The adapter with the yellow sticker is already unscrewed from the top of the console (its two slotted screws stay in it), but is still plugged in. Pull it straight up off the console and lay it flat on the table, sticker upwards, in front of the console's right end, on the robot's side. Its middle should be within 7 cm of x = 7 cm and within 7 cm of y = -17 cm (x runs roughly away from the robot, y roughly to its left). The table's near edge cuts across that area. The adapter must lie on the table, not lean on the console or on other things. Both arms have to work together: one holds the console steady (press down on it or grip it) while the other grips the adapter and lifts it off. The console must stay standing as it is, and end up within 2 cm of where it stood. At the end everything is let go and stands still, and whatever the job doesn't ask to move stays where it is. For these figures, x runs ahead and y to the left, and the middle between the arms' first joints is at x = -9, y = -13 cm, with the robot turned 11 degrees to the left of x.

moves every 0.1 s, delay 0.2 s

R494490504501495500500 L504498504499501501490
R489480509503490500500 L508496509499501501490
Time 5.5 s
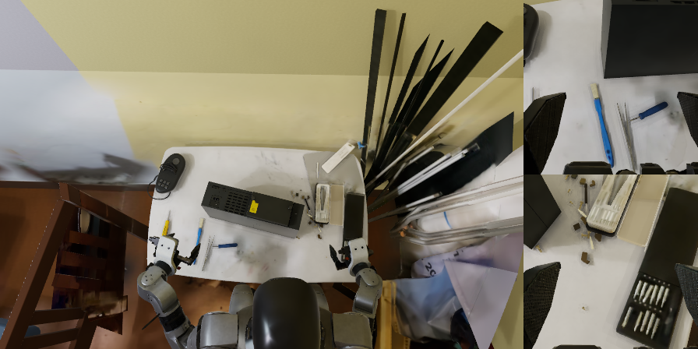C571 R562778289477563574597506525083e557743213 L444756288535559573593491464082e452741220

R483470513504484501500 L513494514498502503477
R479467515505482501500 L514493516497502504482
R482474511503486502500 L511495512497502504490
R480476510503486502500 L511495512497502503482
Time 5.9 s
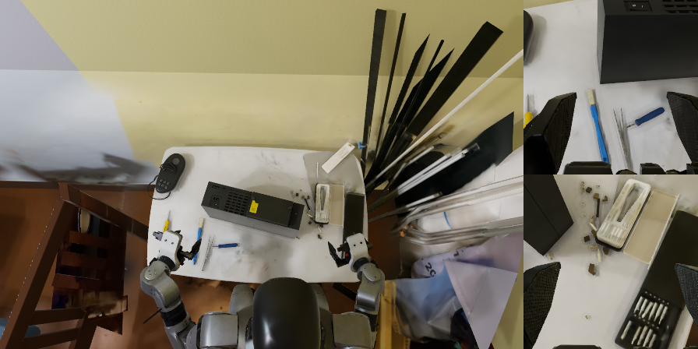C571 R557770293466560573592504539083e561743216 L448755292536560571592491462058e451741223

R478474511503485502500 L513495514497502503483
R481477510503487501500 L511494513498502503490
R478478510503486501500 L512496513497502504481
R474478512504484502500 L512496515497502504482
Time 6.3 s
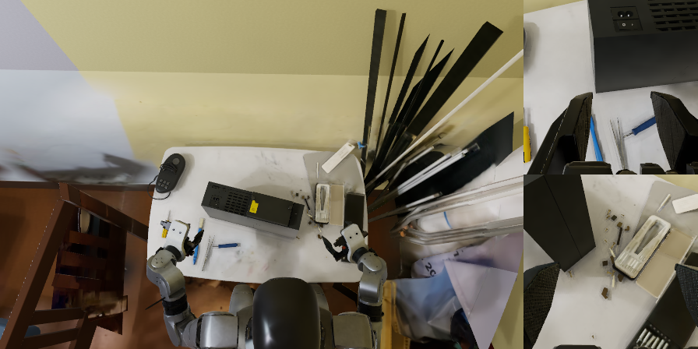C571 R550761297454556569584503554083e566743223 L452753297537563568591492459041e448740230

R478480510503486501500 L510496513498501504490
R476483509501486500500 L511498513497501503484
R473484511500485499500 L512498515497501504485
R476486510500487499500 L510498514498501504492
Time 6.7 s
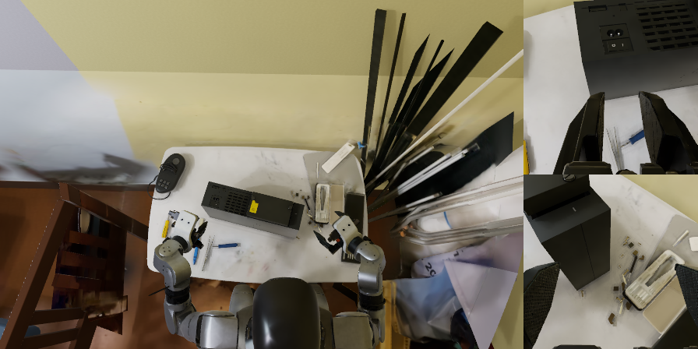C571 R541753301441553561572500570083e569742233 L457751302536567565590493456013e447738237

R475490509497487498500 L510501513497501504492
R471489510495485496500 L512501516497502504493
R476491508496488496500 L509499514498501503500
R475496507495487496500 L509502514497501503500
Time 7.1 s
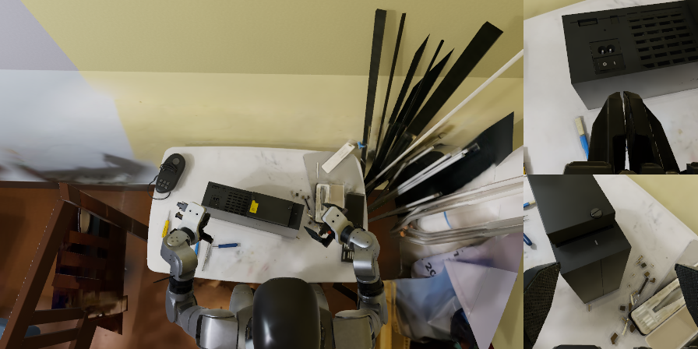C571 R532748305433554551560499580083e570739242 L462751307536569562589495454000e447737243

R472496508495486496500 L510502516498501504500
R476495509497488496500 L509501515498501504500
R479499506496490496500 L508502513498501503500
R481499507496491496500 L508502512498501502500
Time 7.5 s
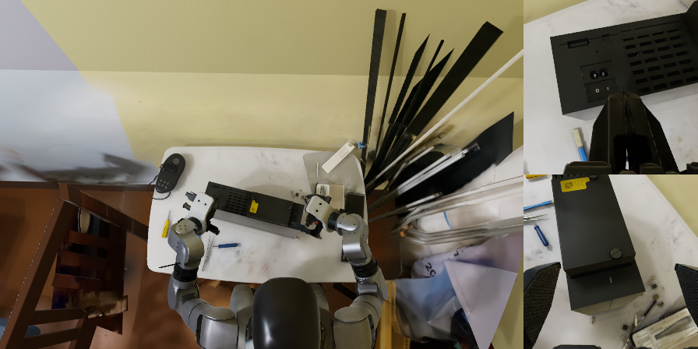C571 R521746307429561536545499590083e568734255 L466752312536573558587496452000e449735250

R480496508497490497500 L508501512
R483498506498492498500 L507501511500500503500
R488497505499495499500 L505499509
R490496505500496499500 L504498508
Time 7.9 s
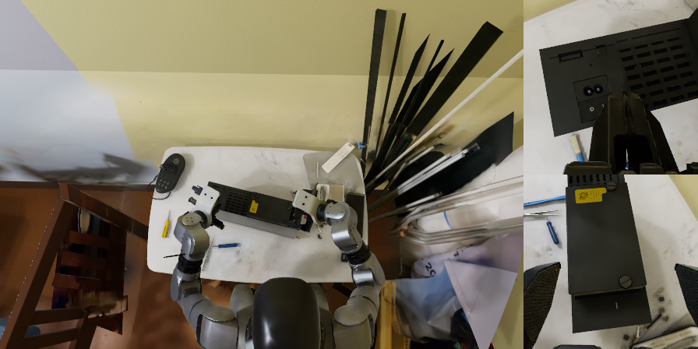C571 R515746308428565526535501594083e566731261 L469753315535575556587496451000e450734253

R492495506500496499500 L503498507500500501500
R492495506500496499500 L503497507
R492495506500496499500 L502497507
R492494506501496500500 L502497507501501501500
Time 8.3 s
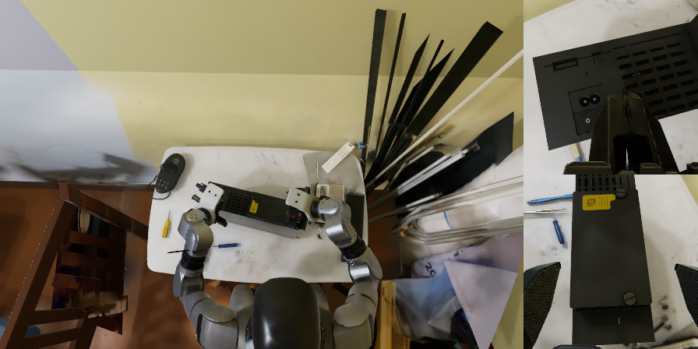C571 R512746309428566522530502595083e564729264 L470754316535576555587496450000e451734255

R492494506501497500500 L503496507
R494494505 L502496506
R496493504 L501495505
R499493504 L501495505
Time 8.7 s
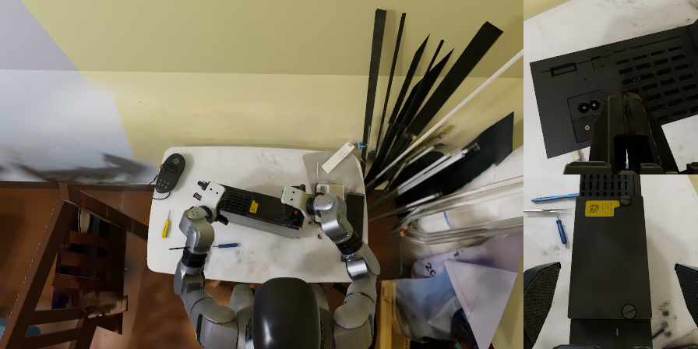C571 R509747309428567518526503596083e563728266 L470755317535577554586496450000e452733256

R500493505 L501495505
R500493505 L501495504
R500493505 L501494504
R499492505 L501494504
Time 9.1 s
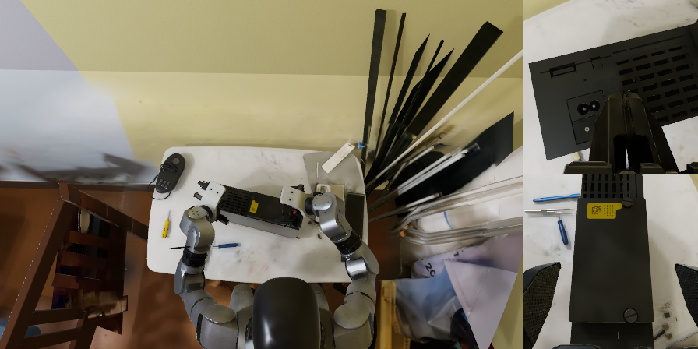C571 R509747309428568518526503596083e562728266 L471755317535577554586496450000e452733256

R499492505 L501494504
R499493504 L500494504
R500493504 L500494504
R500493504 L501494504
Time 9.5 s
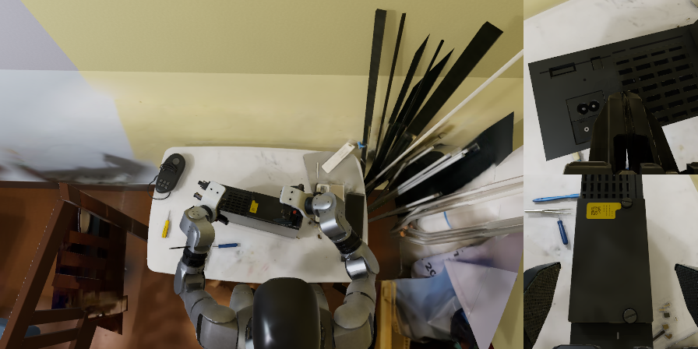C571 R509747309428567518526503596083e562728266 L471755317535577554586496450000e452733256

R500493504 L501494504
R500493504 L500494504
R500493504 L500494504
R500494504 L500494504
R500495503 L500494504
R500497502 L501494504
R500498502 L500495504
R500498502 L500496503
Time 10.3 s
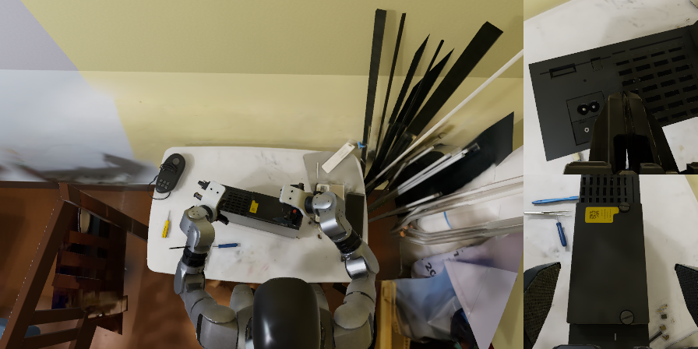C571 R509745310428567518526502597083e562727267 L471754318535576554586496450000e452733256

R500498501 L500497502
R500498501 L500498502
R500498501 L500498502
R500498501 L500498502
R500498501 L500498502
R500498501 L500498501
L500498501
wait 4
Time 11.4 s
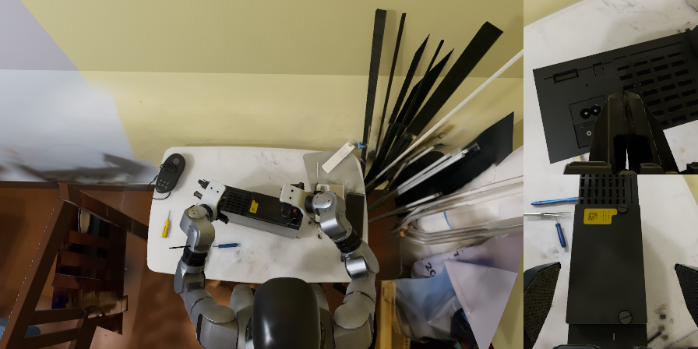C571 R509745310428567519527501596083e562728267 L471753318534576555586497450000e452734256

R496507499500499500500 L501508499
R493515498 L501516497
R490522498500498500500 L501520495
R490525499 L499516497
R492520500 L499510498
R494517500 L498514494497499500500
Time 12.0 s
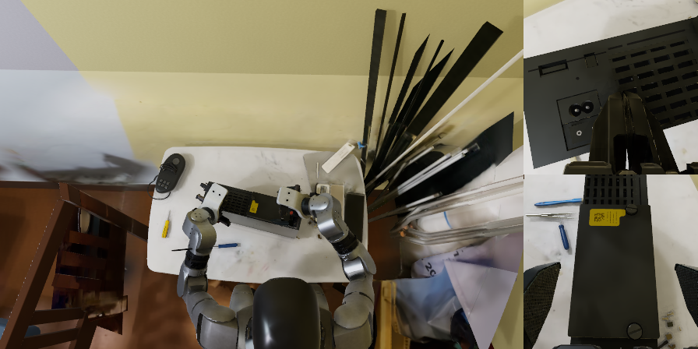C571 R506750309426566517524503597083e560730265 L472758317535575556586498449000e454736254

R496515501 L498517491494498500500
R496515500 L498520489492497500500
R498512500 L498520488491498500500
R498509500 L498521487491498500500
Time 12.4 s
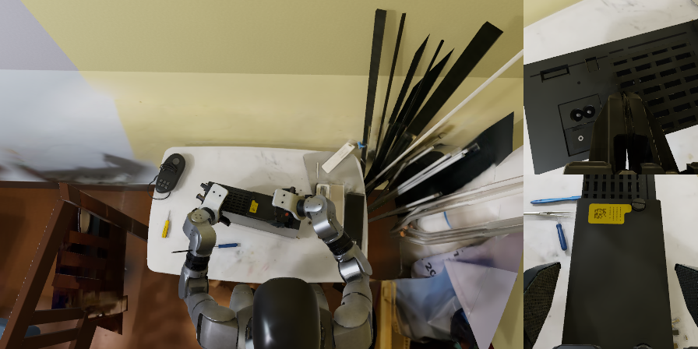C571 R503755309426566517524502597083e558732264 L472758318535574558586500449000e454737253

R498508500 L497524486490497500500
R497509499 L497526485489497499500
R498509499 L497529483488497499500
R498508499 L497530482487497499500
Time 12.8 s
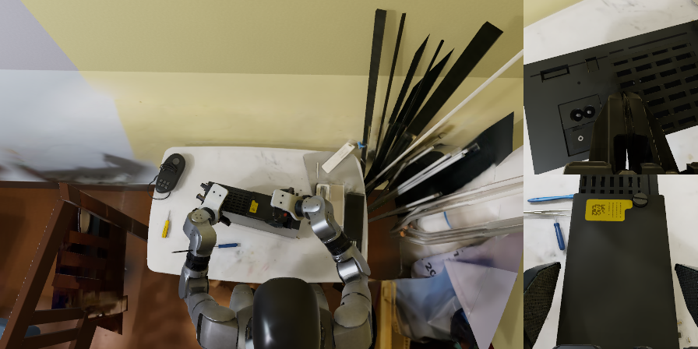C571 R503756310427566517524502597083e557732264 L472758318535574558586500449000e454737253

R499506499 L497529482487497499500
R499505499 L497528482487497499500
R500504499 L497528482488497500500
R500504499 L497528482488497500500
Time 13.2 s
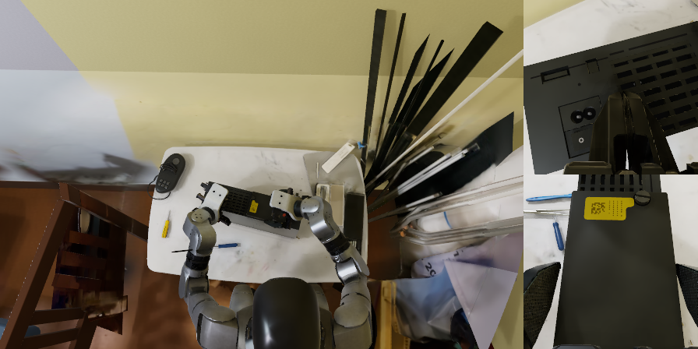C571 R502757310427566517524502597083e557732264 L472758318535574558586499449000e454737254

R500504499 L497528482488497500500
R500504499 L497528482488497500500
R500503499 L497528482488497500500
R500503499 L497528482488497500500
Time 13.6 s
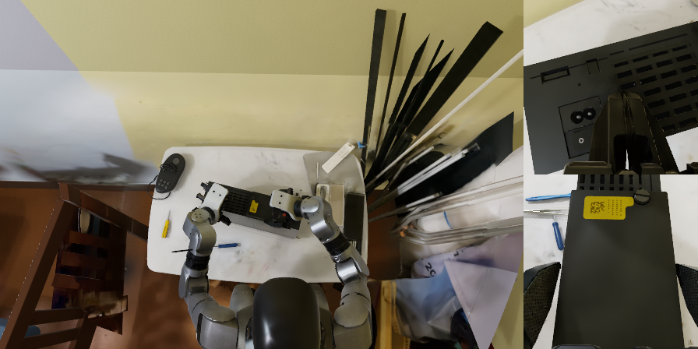C571 R502757310427566517524502597083e557732264 L472758318535574558586499449000e454737254

R500503499 L497528482488497500500
R500503498 L497528482488497500500
R500503498 L497528482488497500500
R500503499 L497528482488497500500
R500502499 L497528482488497500500
R500503499 L497528482488497499500
R500502499 L497528482488497499500
R500502499 L497528482488497500500
R500502499 L497528482488496500500
R500502499 L497528482488496500500
R500502499 L497528482488497500500
R500502499 L497528482488497499500
L497528482488497499500
L497528482488497499500
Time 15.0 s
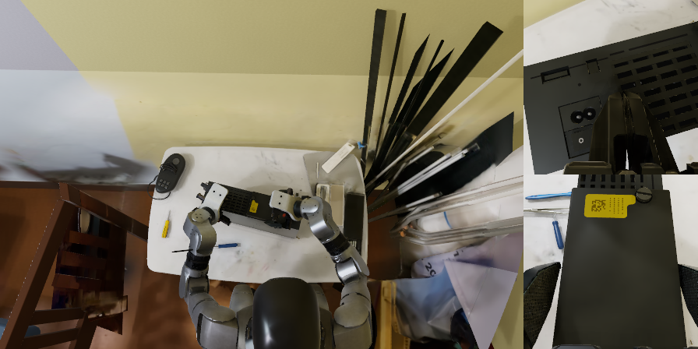C571 R502758310427566517524502597083e557733264 L472758318535574558586500449000e454737254

L497528482488497499500
L497528482488497499500
R500500500500499500477 L497528482487497499500
R500500500500499500477 L497528482487497499500
R499500498499499500486 L497529481487497500500
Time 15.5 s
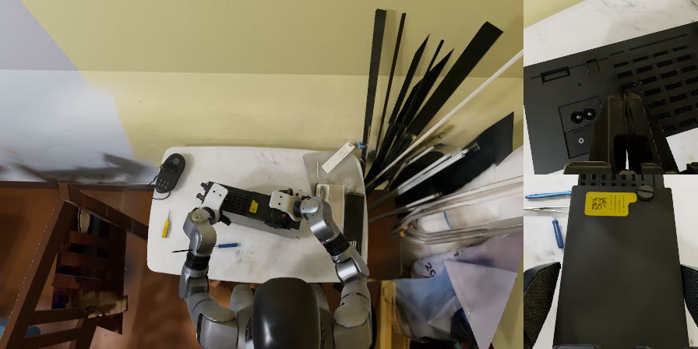C571 R503758310428567518525501597075e557733264 L472758318535574558586499449000e454737254

R499500498499499500486 L497528481488497500500
R499500498499499500486 L497528482488497500500
R497494500501498501490 L497528482488497500500
R495488501502498502490 L497528482488497500500
R493483502503497503490 L497528482488497499500
R491478503505496504490 L497528481488497499500
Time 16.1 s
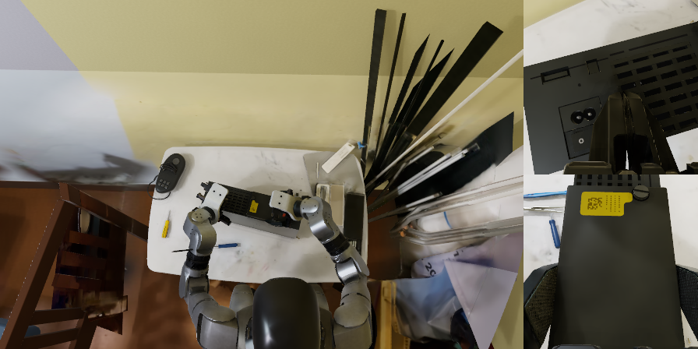C571 R502758310428567518525501597075e557732264 L472758318535574558586500449000e454737254

R493473503504496503490 L497528482488497500500
R495469502503497503490 L497528482488497500500
R498465500502498502490 L496529482488496500500
R500465499501499501490 L496528482488496500500
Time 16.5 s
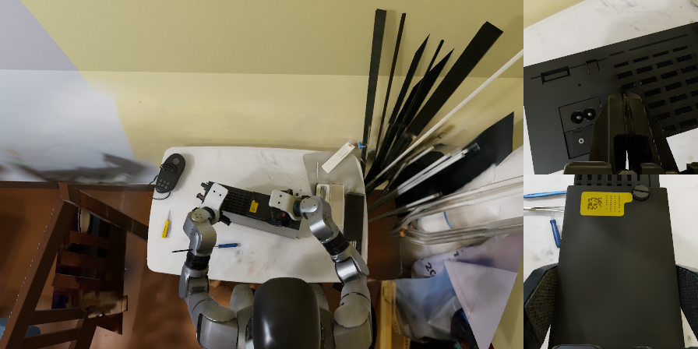C571 R503756310428568517525502597075e557731265 L472758318535574558586500448000e454737254

R502482497 L496528482488496499500
R503492499 L496528481488496499500
R500495500 L496528482488497499500
R500495501 L496528482488497500500
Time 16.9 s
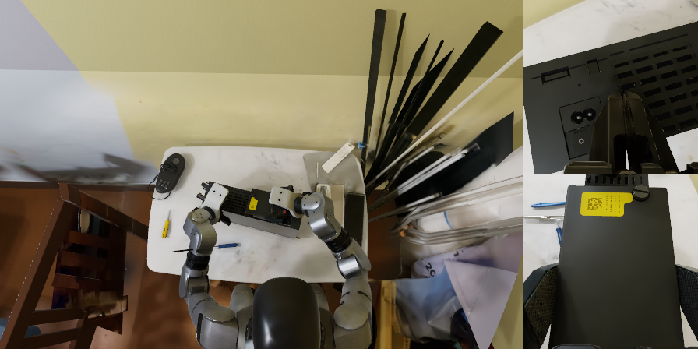C571 R502748310428567517524501597075e557729267 L472758318535574558586500449000e454737254

R500495501 L496529481487497500500
R500495501 L496528481487497500500
R500495501 L496528482487497500500
R500495501 L496528482487497499500
R500495501 L496528482488497499500
R500495502 L496528482488496500500
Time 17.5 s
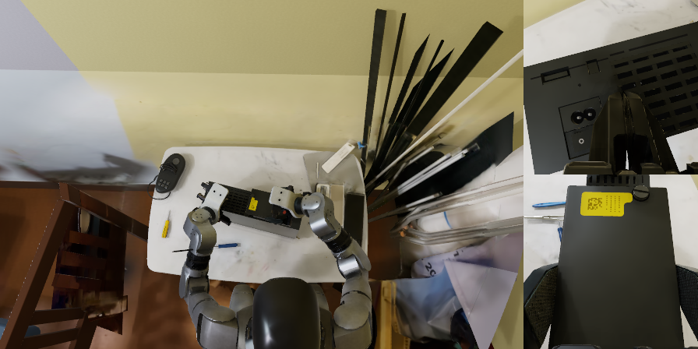C571 R503748309428567517524502597075e557728267 L472758318535574557586499448000e454737254

R500495502 L496528482488496500500
R500496502 L496528481488496500500
R500497501 L496528481488496500500
R500497501 L496528482488497500500
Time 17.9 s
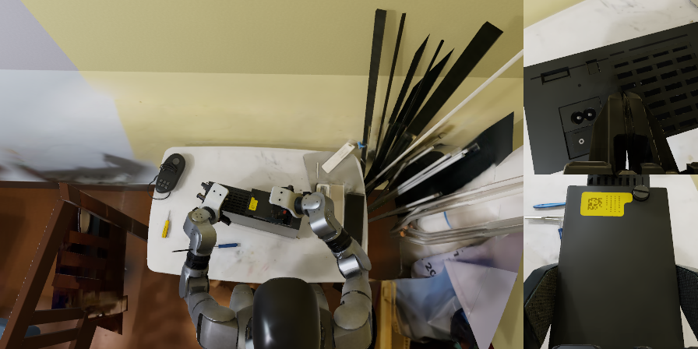C571 R502748310428567517524501597075e557728268 L472758318535574558586500449000e454737254

R500497501 L496528482487497499500
R500497501 L496528481487497499500
R500497502 L496529481488497499500
R500497501 L496528481488497500500
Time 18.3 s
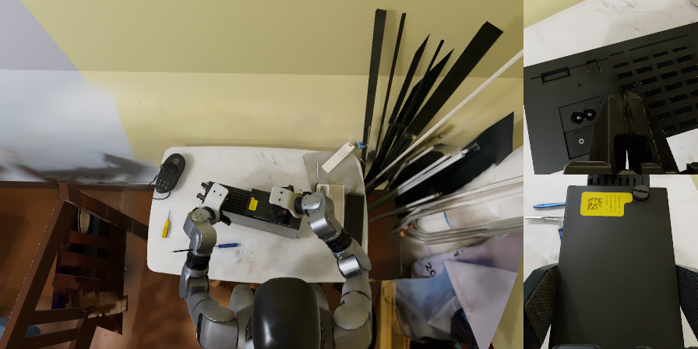C571 R502748310428567517524501597075e557728268 L472758318535574558586499449000e454737254

R500498501 L496528482488496500500
L496528481487496500500
L496528481487496500500
L496528481487497500500
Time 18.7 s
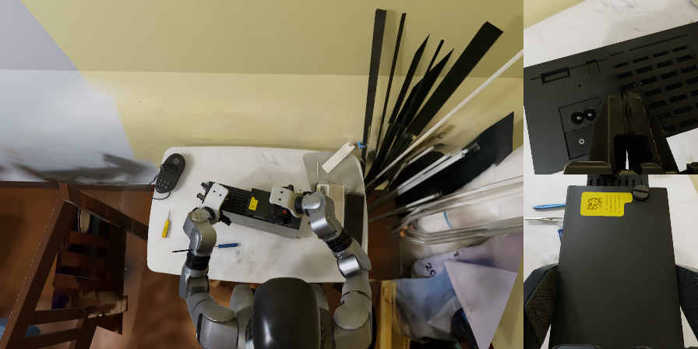C571 R502747310428567517524501597075e557728268 L472758319535574558586500449000e454737254

L496528481488497499500
L496528481488497499500
L496528481488497499500
L496528481487496499500
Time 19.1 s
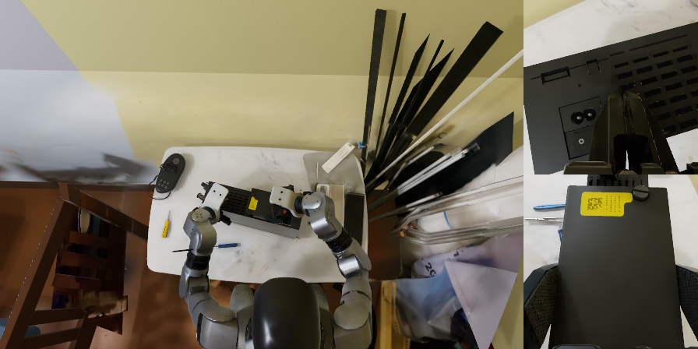C571 R502747310427567517524501597075e558728268 L472758319535574558586500448000e454737254

L496528481487496499500
R508499488500499500490 L497518487492497500500
R517499476 L498508493496498500500
R523498466500498499490 L497500492498498499500
R521497464500496500490 L496495490499498499500
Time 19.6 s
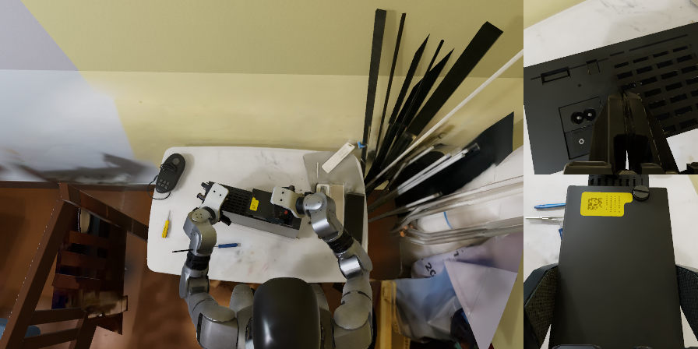C571 R507747305428567517524501597075e562729265 L472758318535574558586500449000e454737253

R519496466500496500490 L496489491500498499500
R520498466500497501490 L495485488503498498514
R521500466500497501490 L494484485504498497510
R521501467 L494485483504498497507
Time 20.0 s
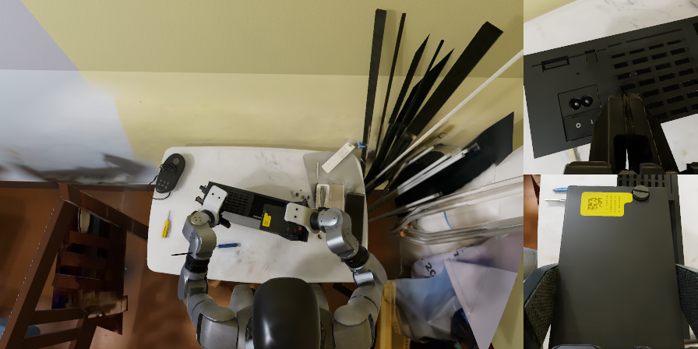C571 R515747294427567514520502598075e570732256 L471755314534573559587498451007e453737251

R519507469501497501490 L493488480504498498528
R519513470501497501490 L493493477504498498528
R518517473501497500490 L493496477504499498517
R514523479502497500490 L493496478505498497531
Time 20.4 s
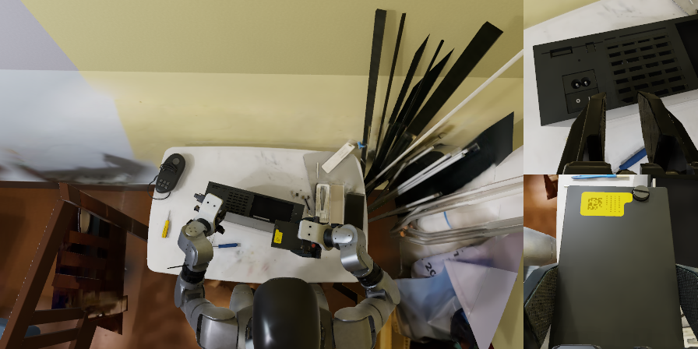C571 R523750283427567511518502598075e576734244 L469752307535569563588498453036e451739245

R510531484501496500490e506500467 L493497478505498497528
R509535488501497500490e504500472 L494497479505499497517
R506539492 L494496482504499498520
R501541492499497501490 L495497484503499499518
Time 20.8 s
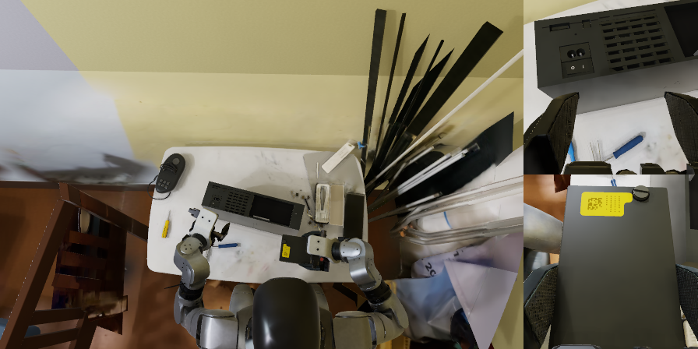C571 R527760278426567510514501599075e578735234 L467751300535565568590498456069e451741236

R501542494499497500490 L496498485503500499510
R501545493499496499490 L498500490e507505488
R500546491498496499490 L500501495e507504495
R500545491498497499490 L499502498
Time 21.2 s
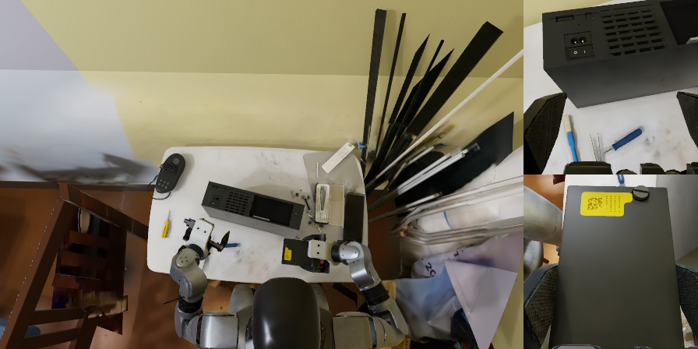C571 R528773277426567508510500599075e577736231 L466750296536561571590498456082e453743231

R500545491498497500490 L500503498
R500544491 L501504497
R500541490 L501504497
R500531490 L501504497
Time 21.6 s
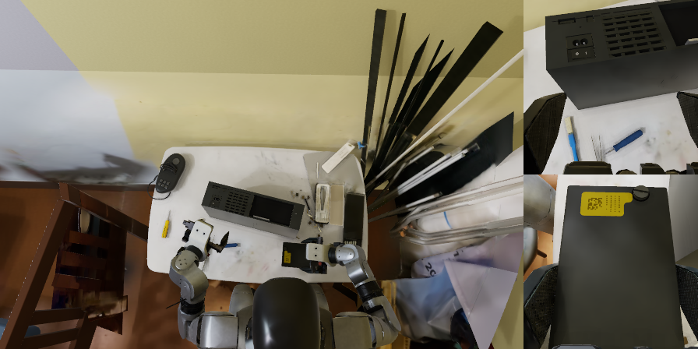C571 R528787277426567506508500600075e574739233 L466749296535561571590499457082e454743231

R499526490 L501504497
R499523491 L501504497
R498522491 L501504497
R499519490 L501504497
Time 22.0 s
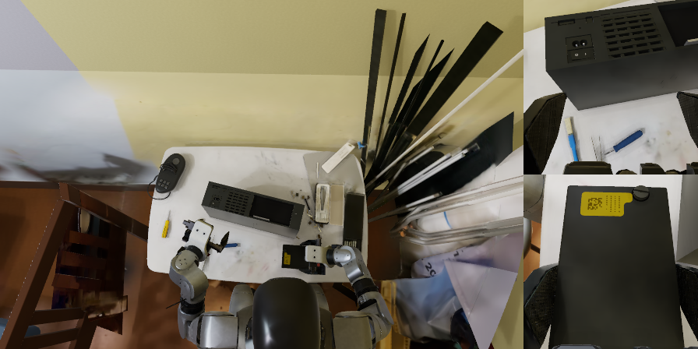C571 R528795277426567506508500600075e571740236 L466749296535561571590499456082e454744231

R499516490 L501504497
R499513490 L501504497
R498512491 L501504497
R498512491 L501504497
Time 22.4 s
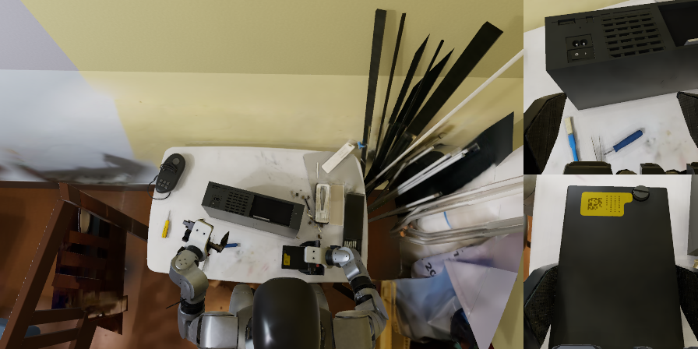C571 R529799277426567506508500600075e569741238 L466749296535561571590499457082e454744231

R498513491 L501504498
R498512490 L500503498
R498509490 L500502499
R498506490 Le504502502
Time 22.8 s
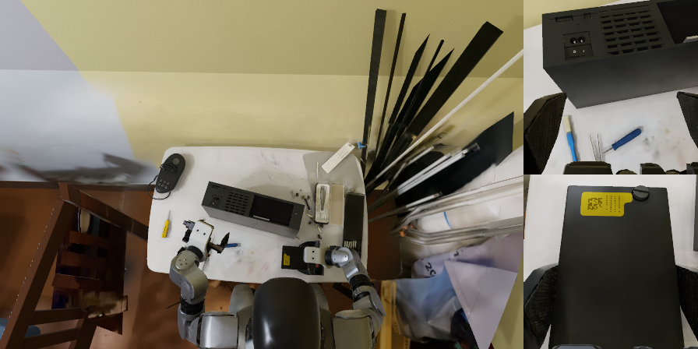C571 R528801277426567506508500600075e567742239 L466750296535561571590499456082e454744231

R498504491 Le504502502
R498504491
R498504491
R497504491
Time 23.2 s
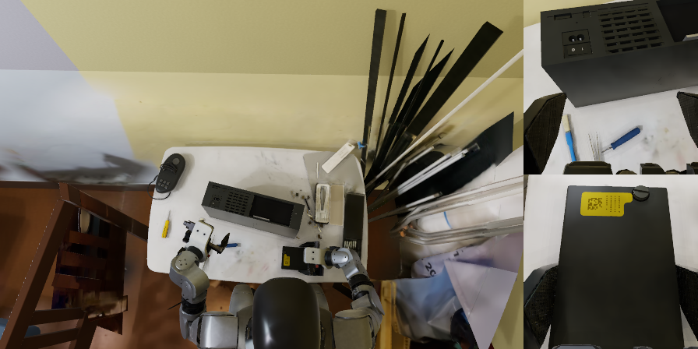C571 R529802277426567506508500600075e567742240 L466750295535562570590499456082e455744231

R498504491
R498504491
R498504491
R498504492
R498504491
R498504491
R498504491
R498504491
R498504491
R498503493
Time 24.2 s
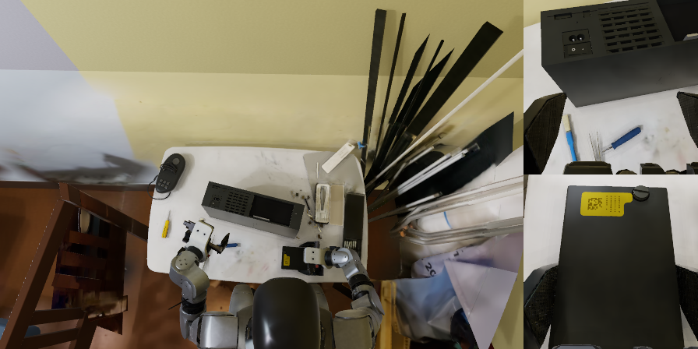C571 R528802276426567505507501600075e567742240 L466750295535562570590499456082e455744231

R499503495
R500503496
R500502496
R500502496499499499514
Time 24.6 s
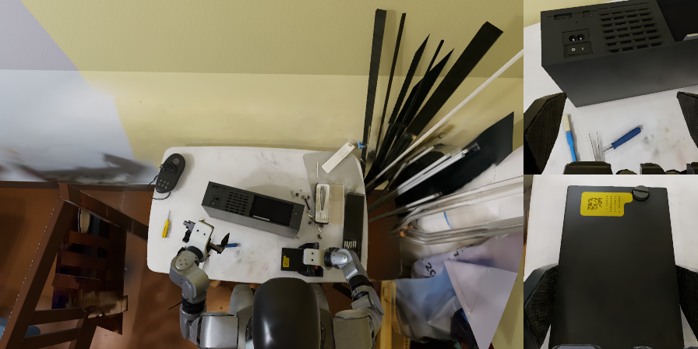C571 R528802276426567505507500600075e567742239 L466750295535562570590499456082e455744231

R500502496499500499508
R501503497499500499506
R501502499
R502502499
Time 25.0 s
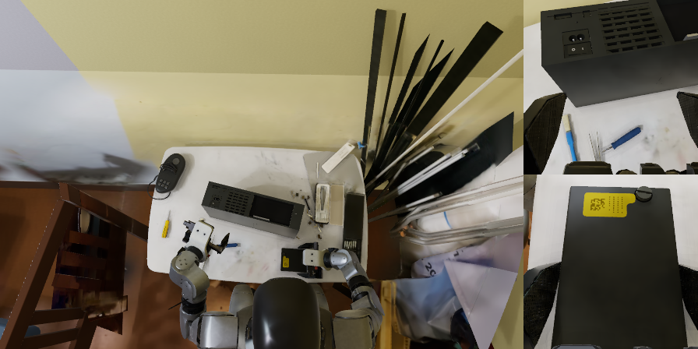C571 R528802275426567504506501600081e567742239 L466750295535562570590499456082e455744231

hold
R503492500
R506483501
R514464502
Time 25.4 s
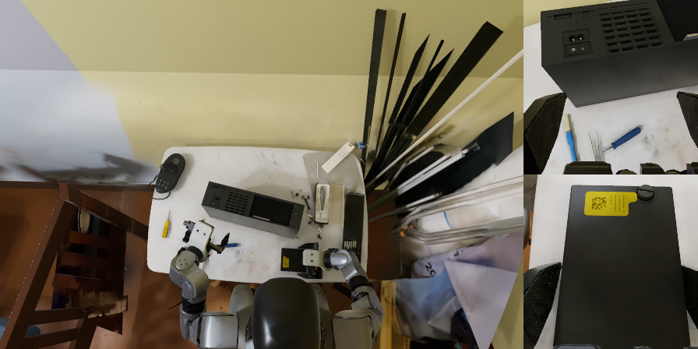C571 R528801274426567504506501600081e569741237 L466750295535562570590499456082e455744231

R520451503
R522449504
R520453504
R513471504
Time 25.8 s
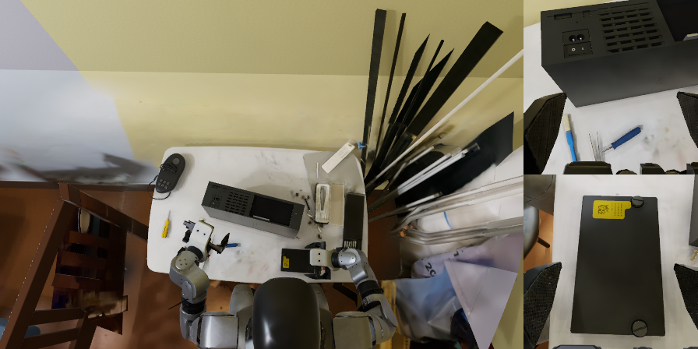C571 R535787274427568503505501600081e575737232 L466750295535562570590499456082e455744231

R507485504
R502495503
R503498502
R503499502
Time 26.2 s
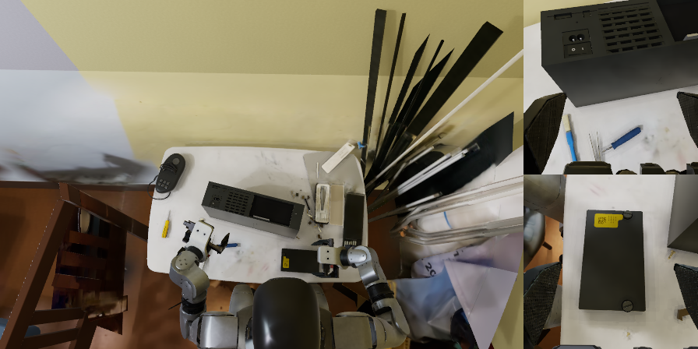C571 R537782275426567503506501600081e579735231 L466750295535562570590499456082e455744231

R503499502
R503499502
R503499502
R503499502
R503499502
R503499502
R502500501
hold
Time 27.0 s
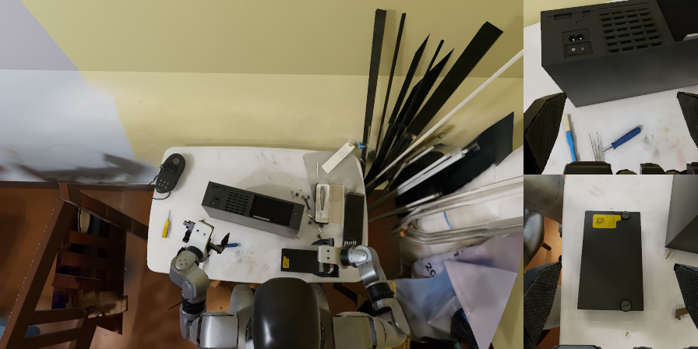C571 R537782275426567504507501600081e579735231 L466750295535562570590499456082e455744231

hold
hold
hold
hold
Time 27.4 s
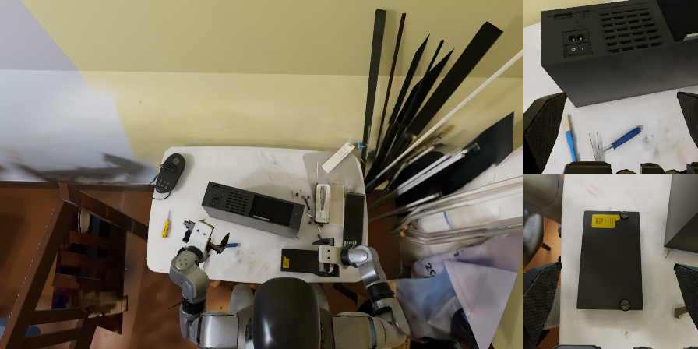C571 R537782275426567504507501600081e579735231 L466750295535562570590499456082e455744231

hold
hold
hold
hold
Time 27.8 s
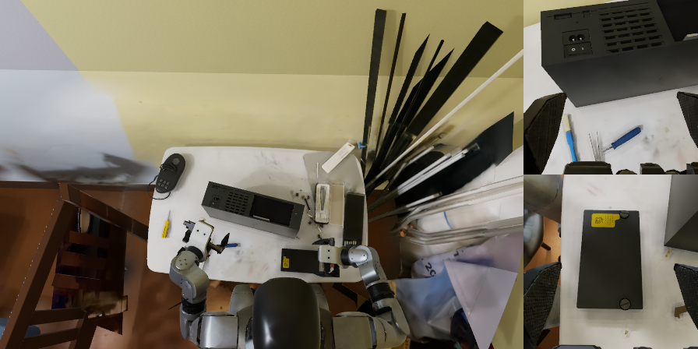C571 R537782275426567504507501600081e579735231 L466750295535562570590499456082e455744231

hold
hold
hold
hold
